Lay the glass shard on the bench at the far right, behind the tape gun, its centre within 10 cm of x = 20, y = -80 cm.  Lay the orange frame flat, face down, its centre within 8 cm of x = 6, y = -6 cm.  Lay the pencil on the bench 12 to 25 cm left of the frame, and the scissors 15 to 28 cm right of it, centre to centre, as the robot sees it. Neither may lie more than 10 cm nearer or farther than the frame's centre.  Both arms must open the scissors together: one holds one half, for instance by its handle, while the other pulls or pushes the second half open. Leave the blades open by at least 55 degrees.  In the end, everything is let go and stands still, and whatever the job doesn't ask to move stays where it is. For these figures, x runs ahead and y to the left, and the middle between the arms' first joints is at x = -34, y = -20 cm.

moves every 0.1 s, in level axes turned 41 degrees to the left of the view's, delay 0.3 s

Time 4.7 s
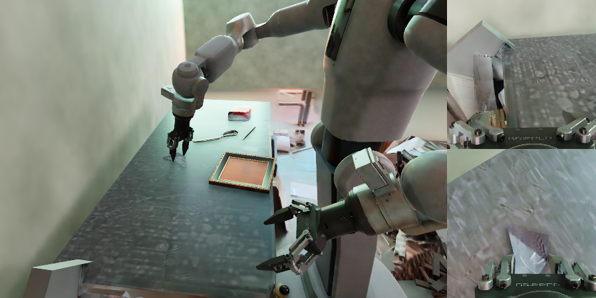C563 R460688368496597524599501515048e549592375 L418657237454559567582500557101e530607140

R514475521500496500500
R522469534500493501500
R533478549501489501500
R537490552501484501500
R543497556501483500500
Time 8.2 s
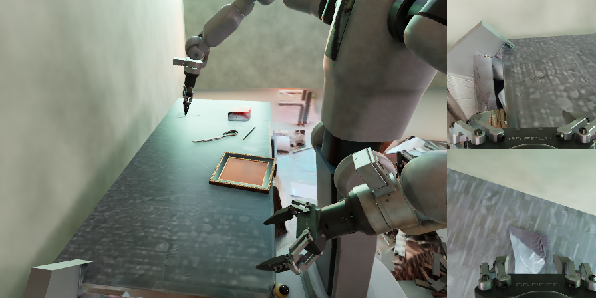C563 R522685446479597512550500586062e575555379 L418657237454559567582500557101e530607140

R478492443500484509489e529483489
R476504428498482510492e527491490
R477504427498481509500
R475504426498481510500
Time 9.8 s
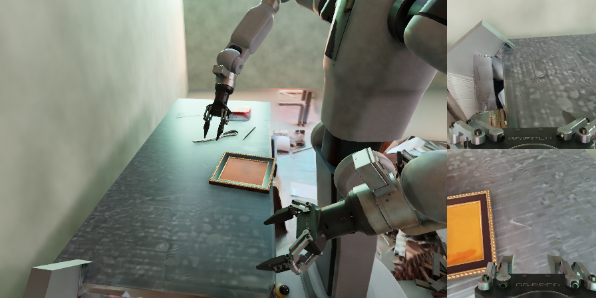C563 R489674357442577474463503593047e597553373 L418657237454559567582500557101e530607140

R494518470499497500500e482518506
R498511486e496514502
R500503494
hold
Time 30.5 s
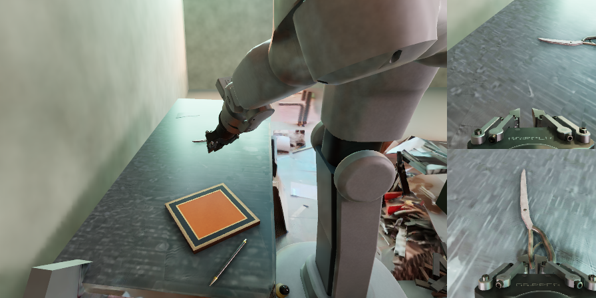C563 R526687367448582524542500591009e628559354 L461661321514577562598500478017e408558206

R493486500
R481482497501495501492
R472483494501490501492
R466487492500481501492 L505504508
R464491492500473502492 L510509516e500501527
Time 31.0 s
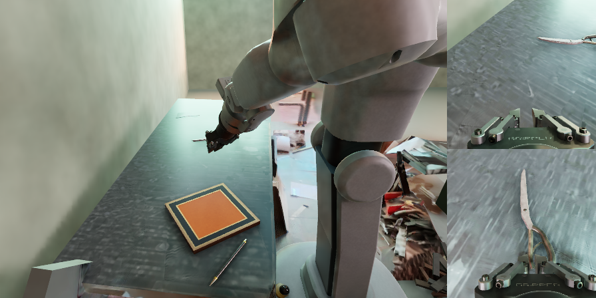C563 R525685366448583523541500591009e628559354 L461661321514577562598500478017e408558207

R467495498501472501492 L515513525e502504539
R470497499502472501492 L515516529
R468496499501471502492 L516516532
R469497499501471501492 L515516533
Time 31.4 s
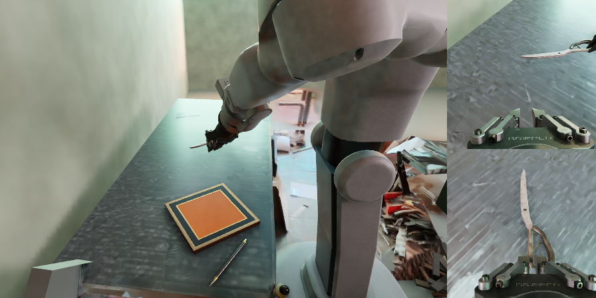C563 R513681361443582505510502599009e626563356 L464663326514577562598500478017e408559214

R468497500501472501492 L512518530
R467497498501472501492 L509520527e512503539
R465499498501473501492e463542516 L505520522e512498535
R463500497500474502492e457543514 L500518517
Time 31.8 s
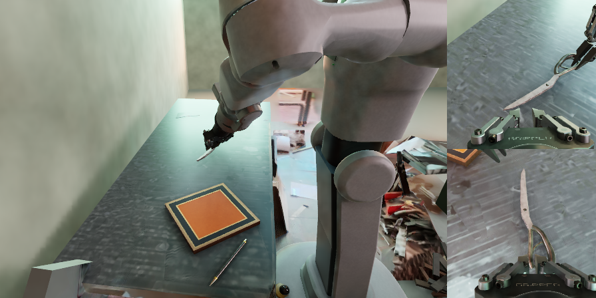C563 R502681357447582480466501594009e619575361 L471670338514577562597500478017e410564231

R465506496499484502492 L497510509
R469511498500494501492 L499504502
R483511499 Le504488508
R493509499 Le505486509
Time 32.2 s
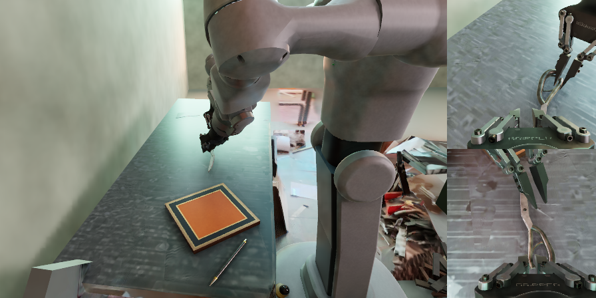C563 R489683354458582461433501574009e605590367 L474677346514577562598500478017e414565243

R498505502 L498499501
hold
hold
R499499500
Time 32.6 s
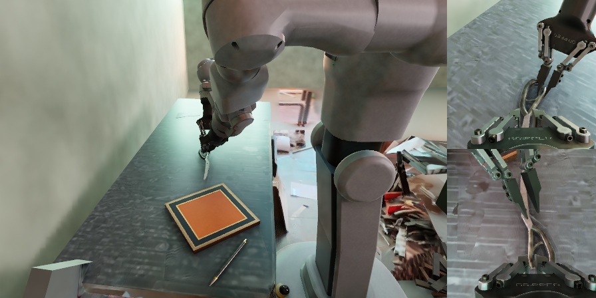C563 R483686354459582460430500572010e598595369 L474678346514577562598500478017e415563245

R499498500
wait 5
L500508505500499500500
L501516511
L501518511
L500514509
L500511508
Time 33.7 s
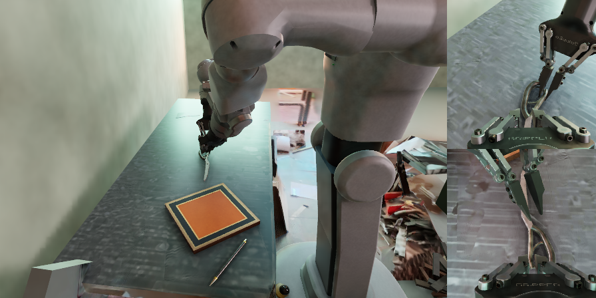C563 R483687354459582460430500572010e597596369 L474680348513577563598500479017e416564247

L501511507e507502512
L501507504501500500482e505499509
L499502501500499500482
L500500500500500500490
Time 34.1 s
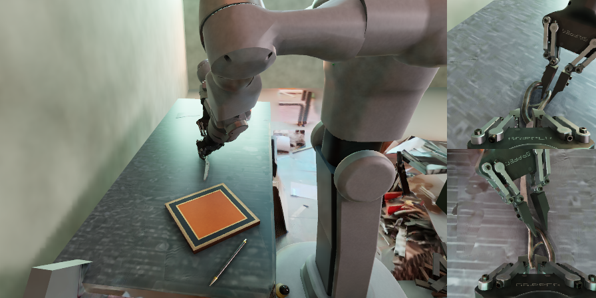C563 R483687354459582460430500572010e597596369 L474684351513577562598500479017e418568250

L501500500500500500490
L501500500500500500490
hold
hold
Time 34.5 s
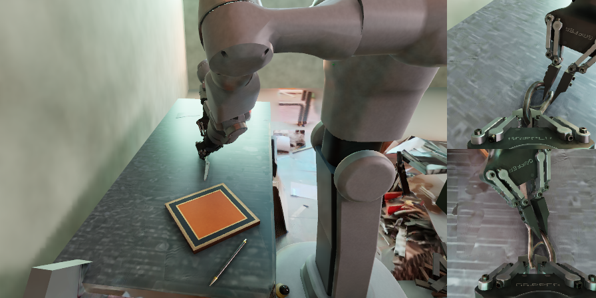C563 R483687354459582460430500572010e598595369 L474686352513577563598500480010e419567253

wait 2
R501500499500502500492
R502499498500505500492
R505499495500510500492 L501500499500498500490
R507499493500513500492 L500500499500496500490
R510500490500516500492 L502501498499495499490
R510500488500519500492 L501501498499495499490
R511500485500521499492 L501501498500495499490e503499505
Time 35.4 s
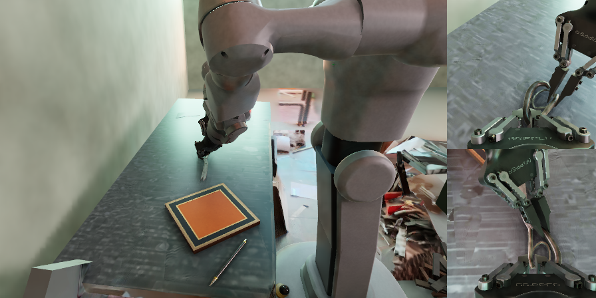C563 R484686353454582465439500579010e602594367 L473686353511576564598501483010e419567253

R511500484500522499492 L501501498500494499490e504499506
R509500482500522500492 L501501498500494500490
R508500482500522500492 L501501498500494500490
R507501481500521500492 L502502497499494499490
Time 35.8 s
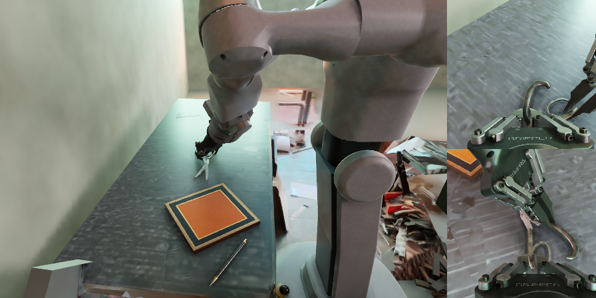C563 R487686349446582479465500594010e610590364 L472686353505576564600500491010e419568254

R505500482500519500492 L501501497499495499490
R503500484500516500492 L500501498500496500490
R502500486500514500492 L500501498500496500490e503498505
R501500489499510500492 L500501498499497500490e503496506
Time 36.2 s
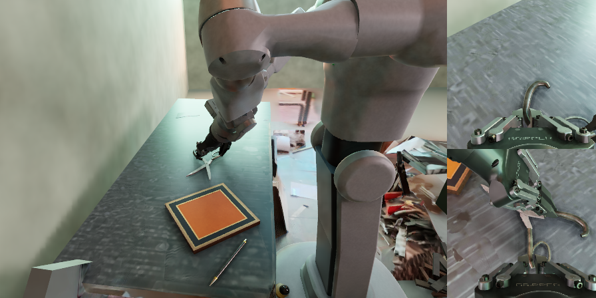C563 R489686344442582496494500600010e615590361 L471686353500576565600500500010e420569255

R499499491499506500492
R498499495500503500492
R499500497
R499500498e498497502
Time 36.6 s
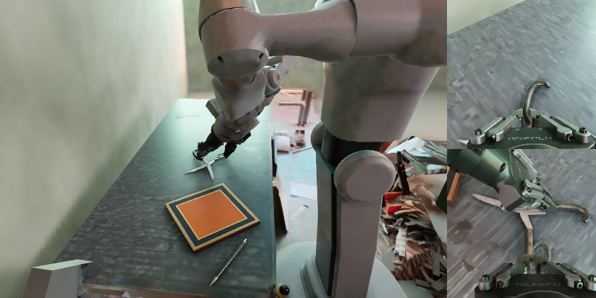C563 R491686339444582509516500599010e615595359 L471686353496577564600500506010e421569256

R499499498
hold
hold
hold
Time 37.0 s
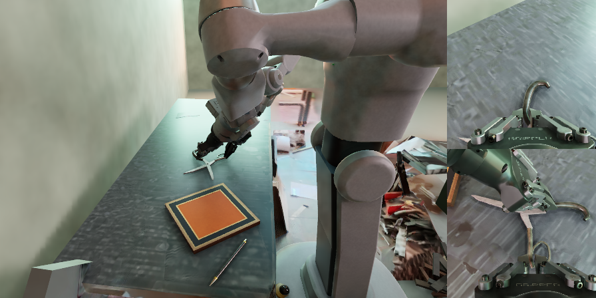C563 R490686339444582510518500598010e614596359 L470686353496577564600500506010e421569256

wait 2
R500500499500500501514 L501500500500499500514
R500500499500500501514 L500500500500499500509
R501501499500500500511 L501500500500500499507
R503503500 L497501500
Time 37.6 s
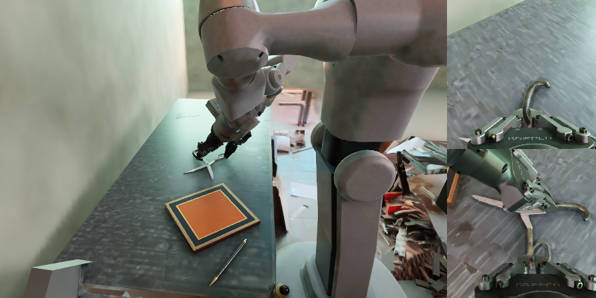C563 R490686338443582510518500598010e614596360 L470686353496577564600500506010e421569256

R503503500 L496501500
R503503500 L496501500
R503503500 L496501500
R506494500 L496494497
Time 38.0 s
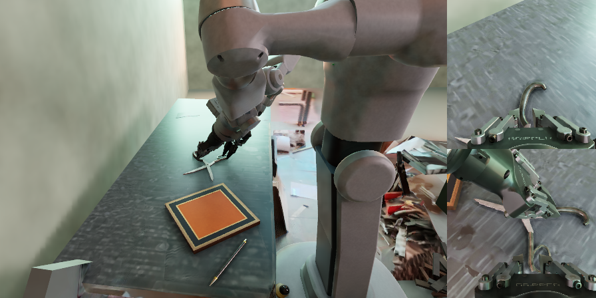C563 R489686338442581510518500598022e614596360 L472686353497577564600499505018e421569257

R508485499 L497487495
R515472508 L496476487
R522464516 L494470480
R530461530 L487466468
R534461535 L484464460
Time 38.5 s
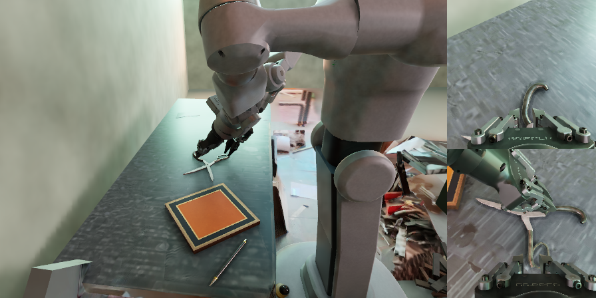C563 R492682338443582510518501598022e616590359 L470682351496577564600500506018e420566254

R527472531 L482466458
R518482522 L485468461
R508492509 L490477472
R503497505 L495486482
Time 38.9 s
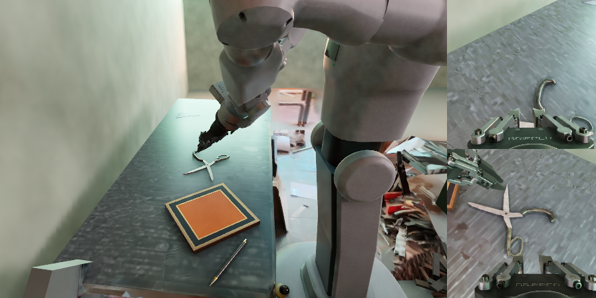C563 R503667348443581510518501598022e625565357 L463668338496577564600500507018e414555240

L498494491
L499498497
hold
hold
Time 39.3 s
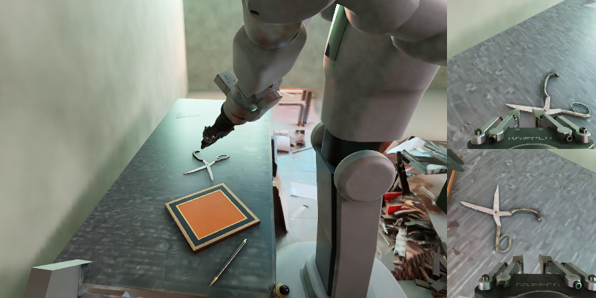C563 R507664352443582510518500598022e627556354 L459660328496577564600499506018e411547227

hold
hold
hold
hold
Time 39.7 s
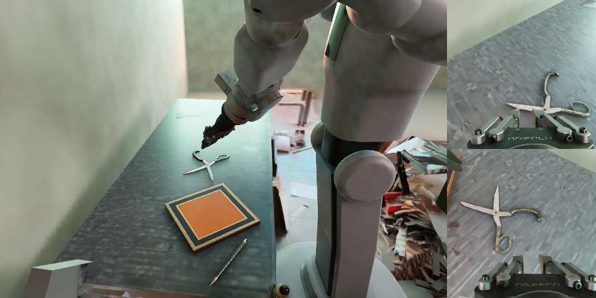C563 R507664352443582510518500598022e627556354 L459660328497577564600499506018e411547226

hold
hold
hold
hold
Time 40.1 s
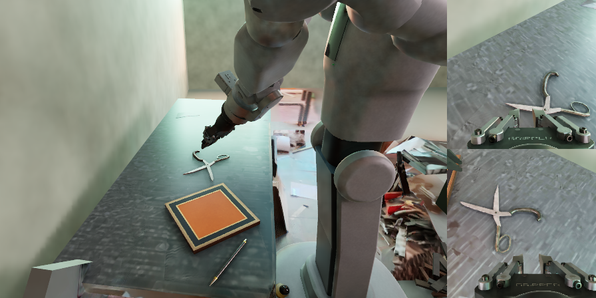C563 R507664352443582510518500598022e627556354 L459660328497577564600499506018e411547226

hold
hold
hold
hold
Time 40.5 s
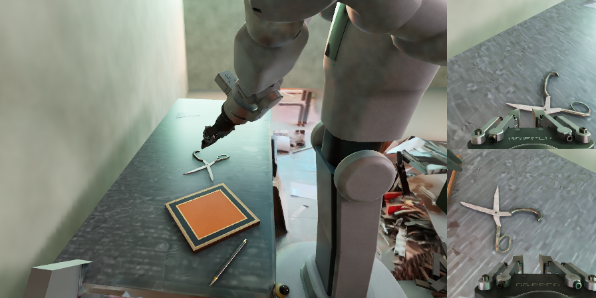C563 R507664352443582510518500598022e627556354 L459660328496577564600500506018e411547226

done
